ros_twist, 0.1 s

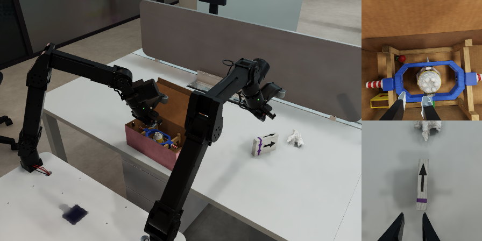R 539 -331 168, 42 -18 -89, -46 -89 -4, 20. L 339 12 114, 45 -4 -89, -16 -99 -3, 19. Camera -411 -663 833, 67 48 -57, 58 -81 0

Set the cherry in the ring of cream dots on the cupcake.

right_twist: {linear: {x: -0.017, y: 0.027, z: 0.140}, angular: {x: -0.01, y: -0.25, z: 0.14}}
right_gripper: {position: 0.013}
left_twist: {linear: {x: -0.019, y: 0.002, z: 0.008}, angular: {x: -0.06, y: -0.04, z: -0.46}}
left_gripper: {position: 0.020}
